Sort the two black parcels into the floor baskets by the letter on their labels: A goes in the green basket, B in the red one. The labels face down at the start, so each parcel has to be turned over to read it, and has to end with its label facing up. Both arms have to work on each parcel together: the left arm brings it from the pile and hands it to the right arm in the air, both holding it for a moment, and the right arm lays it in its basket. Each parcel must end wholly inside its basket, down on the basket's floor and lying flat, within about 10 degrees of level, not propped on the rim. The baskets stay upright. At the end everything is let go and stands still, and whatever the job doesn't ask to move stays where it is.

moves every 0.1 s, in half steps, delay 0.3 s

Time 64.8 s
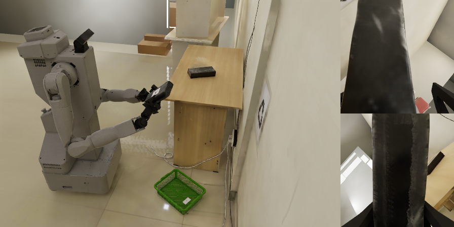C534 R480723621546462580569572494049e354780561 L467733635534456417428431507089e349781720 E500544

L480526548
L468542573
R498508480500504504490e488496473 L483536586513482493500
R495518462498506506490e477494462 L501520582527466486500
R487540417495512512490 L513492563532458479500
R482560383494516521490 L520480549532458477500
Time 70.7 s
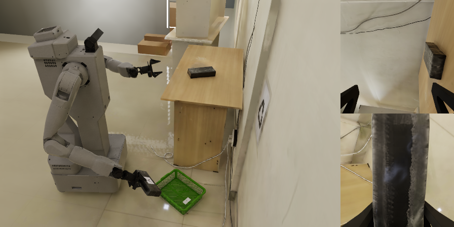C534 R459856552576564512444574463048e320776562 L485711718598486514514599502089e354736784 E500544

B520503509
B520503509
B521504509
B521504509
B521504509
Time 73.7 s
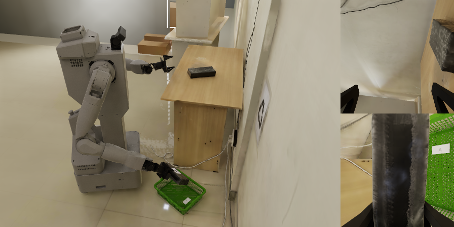C534 R507856574574564523450574455048e368776565 L510711743595486528514599504089e370736789 E500544

B520503509
B521503509
B521503509
B521503509
B516503506
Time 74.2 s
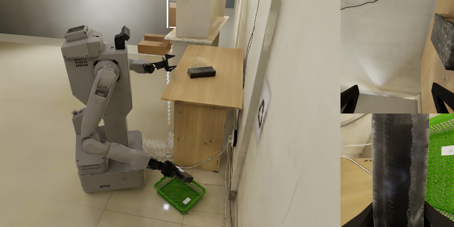C534 R515856579573564525451574454048e376776566 L513711747594486531514599504089e373736790 E500544

B510502503
B506502501
hold
hold
hold
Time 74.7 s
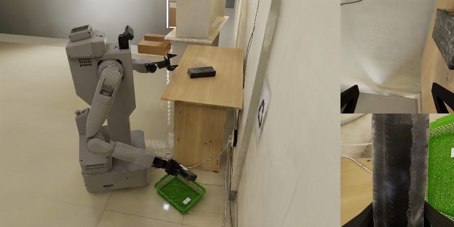C534 R521856582573564526452574453048e382776567 L516711750594486532514599504089e375736791 E499546

hold
E301578
E301578
E337532
E409501
E473500
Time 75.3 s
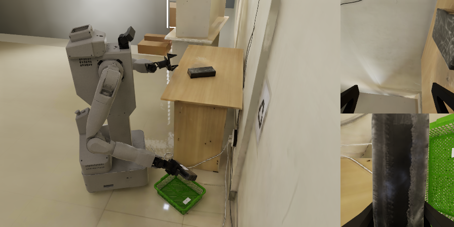C534 R521856582573564526452574453048e382776567 L516711750594486532514599504089e375736791 E486555

hold
hold
R500520500497500502490
R500540504496500505490
R508566509492498507490
R511590514490498511490
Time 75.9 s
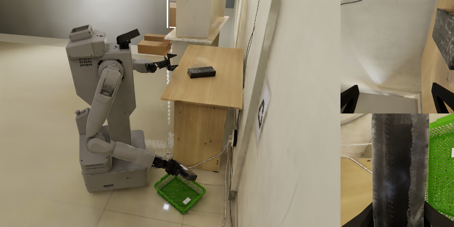C534 R521856582573564525452574452048e384777568 L516711750594486532514599504089e375736791 E460560

R514592512489500509490
R518588510492500507490
R518582515
R521580511e565518538
R521578511e569516541
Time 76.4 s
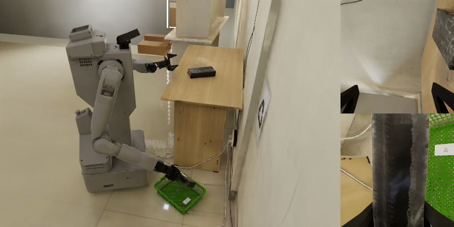C534 R520879584567572520447565446048e394780571 L516711750594486532514599504089e375736791 E460560

R518580515
R519568512
R519556512
R518542510
R517536509
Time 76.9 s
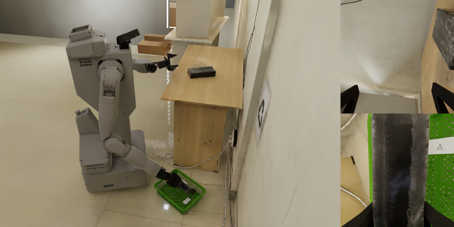C534 R522899585566572520446564446048e409783578 L516711750594486532514599504089e375736791 E460560

R514524508
R511518507
R510508506
R508502505
R500502504
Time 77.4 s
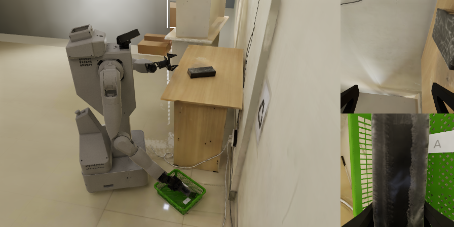C534 R525908586567572520446565446048e420783583 L516711750594486532514599504089e375736791 E460560

R498502504
hold
R499502503
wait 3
R503500505498500501540
R507500508497500502540
R513498513498500504538
R520496518498500501517
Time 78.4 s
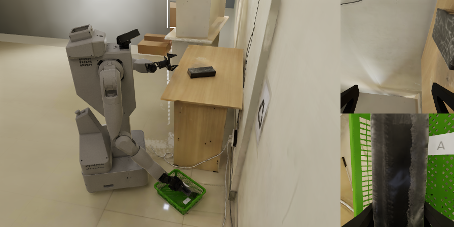C534 R525908587567572519446565446052e422783584 L516711750594486532514599504089e375736791 E460560

R520498518497500502500
R518504515495500503500
R511516507492500507500
R509524504491500508500
R501526495490500511500
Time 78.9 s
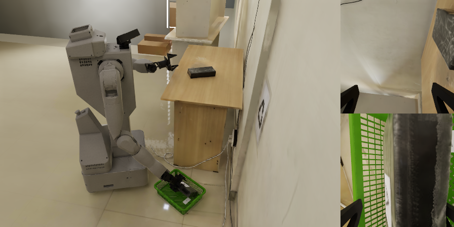C534 R528908590564575517444561444088e426783586 L516711750594486532514599504089e375736791 E460560

R498524492490500511500
R485520479489500509500
R481512472491500505500
R472492465494500506500
R468474466494500506500
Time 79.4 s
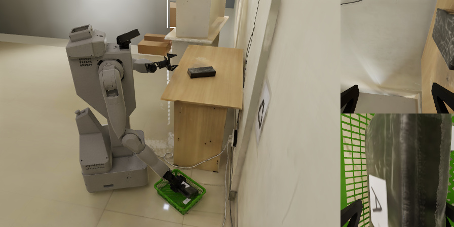C534 R527915590557581511439551439088e430783588 L516711750594486532514599504089e375736791 E460560

R465452465
R464440468
R468424475
R474414480
R481402488502500499500e411490479
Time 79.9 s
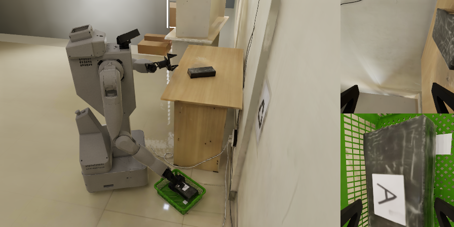C534 R524906585555583508438547437088e417783583 L516711750594486532514599504089e375736791 E460560

R483396491505500497500e415488486
R488386500510500494500
R490382515515500491500
R494378525521500488500
R500374531524500486500
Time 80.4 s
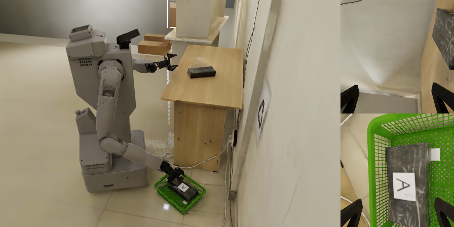C534 R522879581557581510439551439088e397781576 L516711750594486532514599504089e375736791 E460560

R502374527524500486500
R503374528524500486500e456492524
R504374530526500485500e461494533
R505374536527500486500
R505374536527500486500
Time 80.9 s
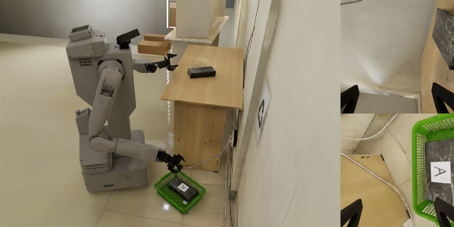C534 R524846589567569526447569451088e384779576 L516711750594486532514599504089e375736791 E460560

R507370531526500485500
R506372526523502484500
R508376528523500484500e489500532
R505402525521500488500
R504424519515500491500
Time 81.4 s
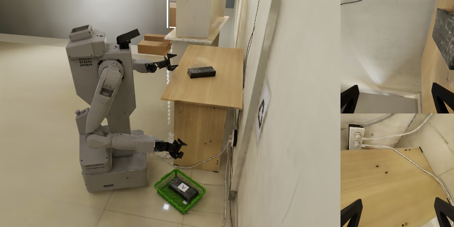C534 R527813597576551540458586470088e378778583 L516711750594486532514599504089e375736791 E460560

R501462509507500496500
R499490498
R498504497e498498489
R499504498e498498489
R498504497
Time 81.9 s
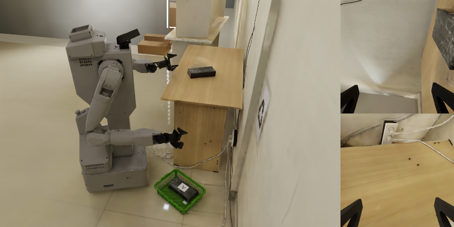C534 R528796601579541545465591480088e377778587 L516711750594486532514599504089e375736791 E460560

R498502497
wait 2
B501496495
B501491489
B501486484
B501483483
B501481481
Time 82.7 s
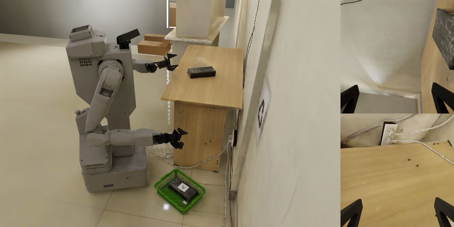C534 R528796600579541545464591480088e377778586 L516711750594486532514599504089e377736790 E460560

B501481481
B501481481
B500481481
B500481481
B500481481
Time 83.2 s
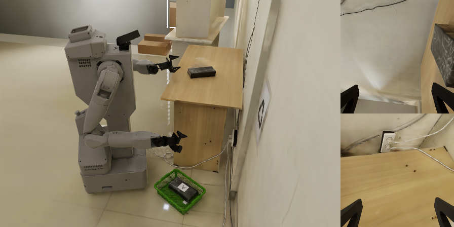C534 R526796590581541541464591481088e374778582 L522711739595486527514599504089e383736787 E460560

B501481481
B501481481
B501481481
B501481481
B501481481
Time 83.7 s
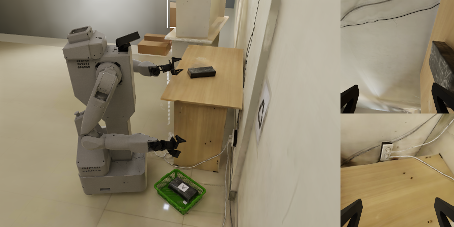C534 R524796578583541537463591483088e372778577 L527711727596486522514599503089e390736781 E460560

B501482481
B501482481
B501482481
B501481481
B501481481
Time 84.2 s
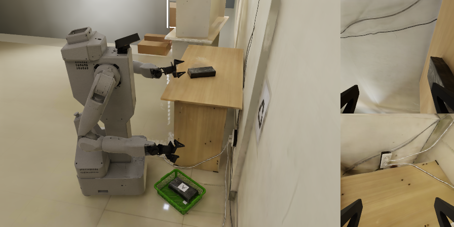C534 R521796566585541533462591485088e369778573 L531711715597486518514599502089e398736776 E460560

B501481481
B501481481
B501481481
B501481481
B501481481
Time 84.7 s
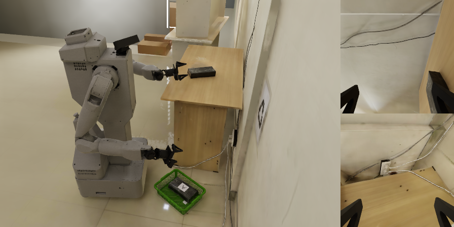C534 R517796554587541529461591487088e366778569 L535711702598486513514599502089e405736770 E460560

B501481481
B501482481
B501482481
B501482481
B500482481
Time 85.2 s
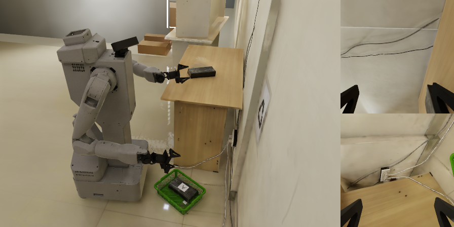C534 R513796543588541524461591489088e362778565 L538711690599486508514599501089e411736764 E460560

B500481481
B500481481
B500481481
B499481481
B499481481
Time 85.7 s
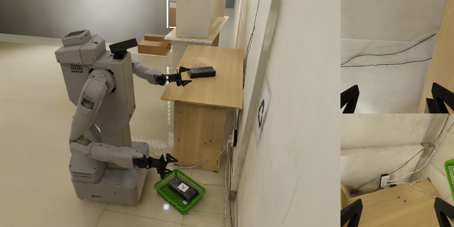C534 R508796531589541520460591491088e359778561 L541711677599486503514599500089e418736758 E460560

B499486487
B499491493
B499495497
hold
hold
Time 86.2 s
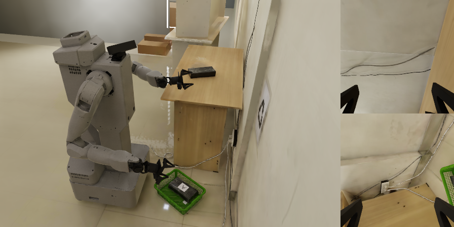C534 R504796522590541516460591493088e356778558 L543711666599486499514599500089e423736752 E460560

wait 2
R501486498e500486500 L500486500e503486500
R501472498e500472500 L500472500e503472500
R500460500e500460500 L500460500e503460500
R500456500e500456500 L500456500e503454500
R500454500e500454500 L500456500e503454500
R500454500e500454500 L500454500e503454500
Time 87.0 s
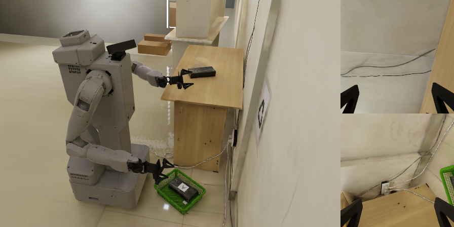C534 R504793521590541516459591493088e356775558 L543708666599486499514599500089e423733751 E460560

R500454500e500454500 L500454500e503454500
R502454501e500454500 L500454500e503454500
R502454501e500454500 L500454500e503454500
R500454500e500454500 L500454500e503454500
R500454500e500452500 L500454500e503452500
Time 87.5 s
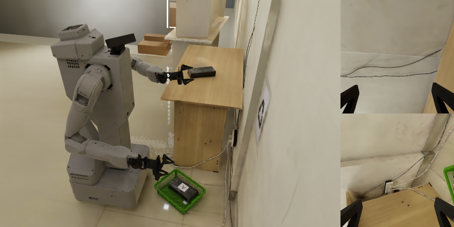C534 R504785521590541516459591493088e356767558 L543699666599486499514599499089e423724751 E460560

R500454500e500452500 L500454500e503452500
R500454500e500452500 L498454499e503454500
R500454500e500454500 L500456497e503454500
R500454500e500454500 L501456498e503454500
R500456500e500454500 L500454500e501454498
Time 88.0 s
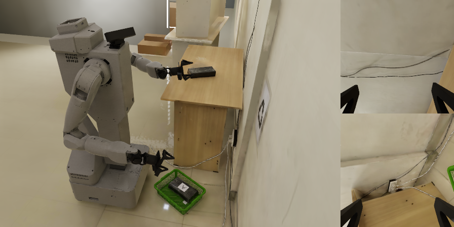C534 R504776521590541516459591493088e356758558 L543690666599486499514599499089e423715751 E460560

R500456500e500454500 L498456499e500454500
R500454500e500454500 L500456500e500454500
R501454498e500454500 L500454500e500454500
R500454500e500454500 L500454500e500454500
R500454500e500454500 L498454499e501454498
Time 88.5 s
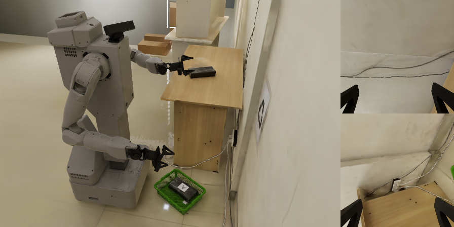C534 R504767521590541516459591493088e356749558 L543681666599486499514599499089e423707751 E460560

R500454500e500454500 L500454500e501454498
R500454500e500454500 L500454500e501454498
R500454500e500454500 L500454500e503454500
R500454500e500454500 L498456499e501454498
R501456498e500454500 L498456499e501454498
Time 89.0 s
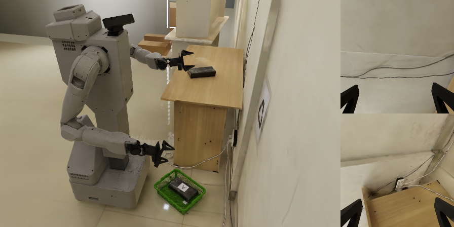C534 R504758521590541516459591493088e356740558 L543673666599486499514599499089e423698751 E460560

R500454500e500454500 L500454500e501454498
R500454500e500454500 L500454500e503454500
R500454500e500454500 L500456500e503454500
R500470500e500468500 L500470500e501468498
R500482500e500482500 L500484500e503482500
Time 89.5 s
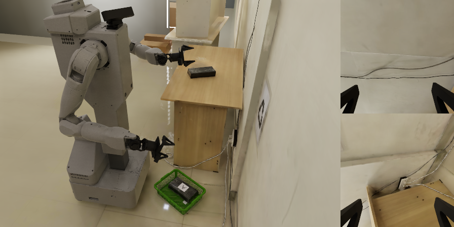C534 R504750521590541516459591493088e356732558 L543664666599486499514599499089e423690751 E460560

R500492500e500492500 L498494499e501492498
R500496500e500496500 Le501496498
Re500496500 Le501498498
hold
hold
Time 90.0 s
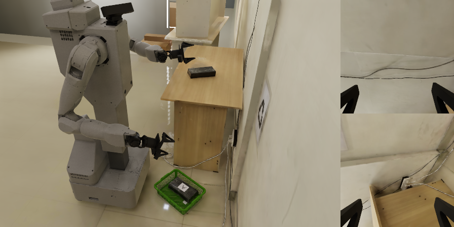C534 R504746521590541516460591493088e356728558 L543660666599485499515599499089e423685751 E467556

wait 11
E826400
E826400
E790446
E717491
E645500
E574500
E519500
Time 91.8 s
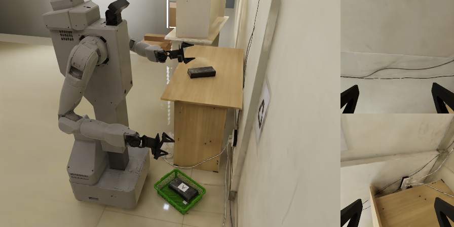C534 R504746521590541516460591493088e356728558 L543660666599485499515599499089e423685751 E502540

hold
hold
L509510521499494510470
L517522544498488522470
L525534571496480532483e478538473
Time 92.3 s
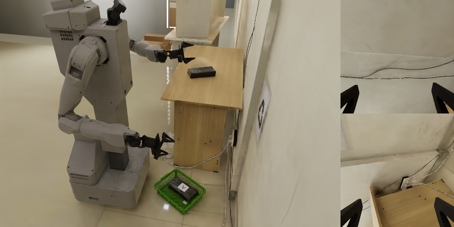C534 R504746521590541516460591493088e356728558 L543660666599485499515599499089e423686751 E525540

L527546584496474538500e480548466
L531558593493472544500
L536554597493472544500
L539544601493472542500e528516481
L542536606494470538500e538514481
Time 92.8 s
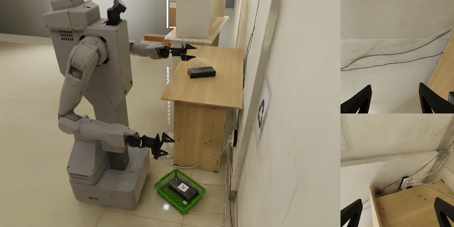C534 R504746521590541516460591493088e356728558 L547672682597517515483598497058e422691747 E525540

L542548606488470538500
L545550609484468537500
L545548611478466529500e545520473
L546538614476464521500e542534457
L543550604465464514500
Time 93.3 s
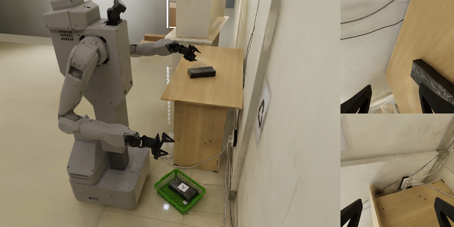C534 R504746521590541516460591493088e356728558 L556689707576555534448583480058e428695743 E525540

L538558597461464508500
L536552590457462497500e537570408
L536548582455462490500e544578390
L534548573451460483500e550582366
L536552576447458475500e560578350
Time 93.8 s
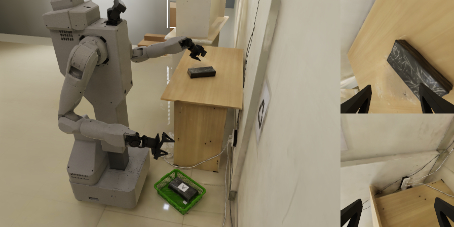C534 R504746521590541516460591493088e356728558 L566700735558572538452568444058e437704732 E525540

L537556580444454471500e571568335
L537560578438452467500e588556323
L540566577435450464500e605538315
L542570575432448461500e622518313
L541566565437454465500e622500330
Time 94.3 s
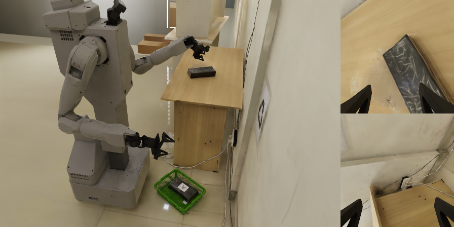C534 R504746521590541516460591493088e356728558 L570705750559574533478554419058e446716711 E525540

L539562550442460468500e619484347
L534550521459474477500e590482387
L528532497473486485500e558484429
L522512479487498494500
L512496485
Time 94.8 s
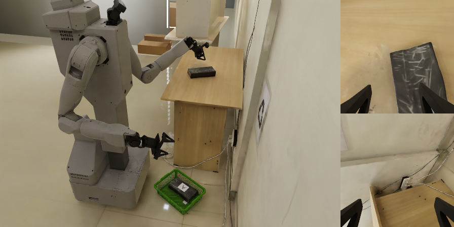C534 R504746521590541516460591493088e356728558 L574714766566570527511527404058e460719690 E525540

L501492504
L500492506
L501494502
hold
hold
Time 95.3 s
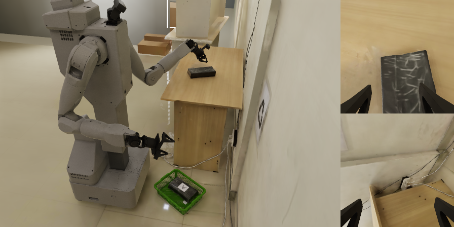C534 R504746521590541516460591493088e356728558 L577716763567570523512521403058e467717682 E525540

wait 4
L519500505497498505500
L537504508492496508500
L566504515486492515500e590432505
L589500517481492518500e616404506
L604502513476490521500e627384513
L610502515475490522500e634360519
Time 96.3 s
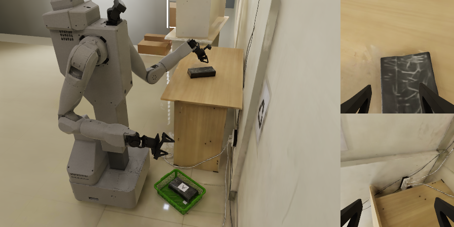C534 R504746521590541516460591493088e356728558 L582719765563575522514518403058e473712684 E525540

L602510521478490521500e626350523
L603518519476490521500e620338532
L593538510478492519500e603344533
L584554504481494518500e587350540
L566570495486496513500e563382537
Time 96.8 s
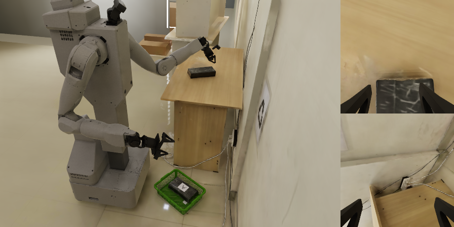C534 R504746521590541516460591493088e356728558 L597722769552584516518507402058e491694687 E525540

L549582488490500508500e539412533
L524576481493502502500e518456519
L503558482
L477536492501502502500
L466526487
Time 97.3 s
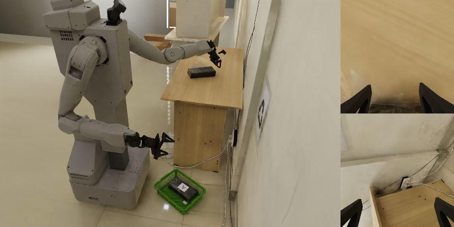C534 R504746521590541516460591493088e356728558 L608738770545589510522499403058e502678692 E525540

L456518480501502511500
L452512477500504516500
L448508476501504521500e492522467
L442510476502502525500e495518465
L446506469501500527500
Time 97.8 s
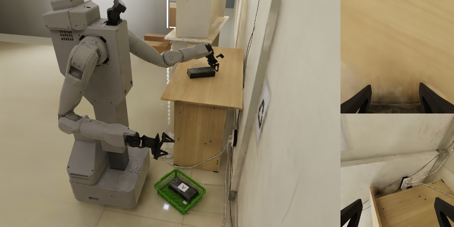C534 R504746521590541516460591493088e356728558 L600742768542591509520500402058e500683688 E525540

L449506466503504528500
L445506465507502527500
L445502465508502525500
L442504460508504523500
L437508465511504521500e490522437
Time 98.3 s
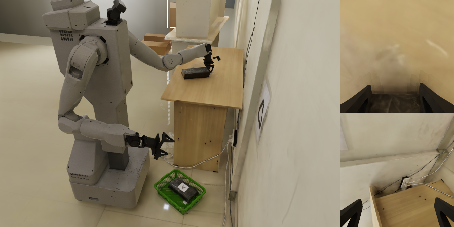C534 R504746521590541516460591493088e356728558 L585742765519597512518509402058e499687679 E525540

L428514475513504520500e485526432
L436508467512504516500
L438506467511506511500
L431510471512508509500
L429508477511508507500e460538440
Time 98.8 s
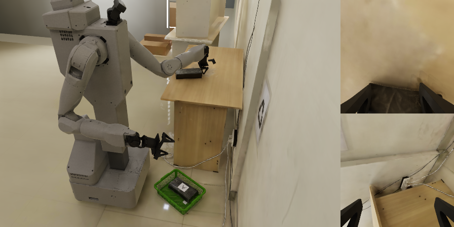C534 R504746521590541516460591493088e356728558 L569742758503598521514520403058e496694666 E525540

L427510481509508504500e459536444
L437506479504508501500
L441506482501508502500
L450504487499508502500
L459500491502506501500
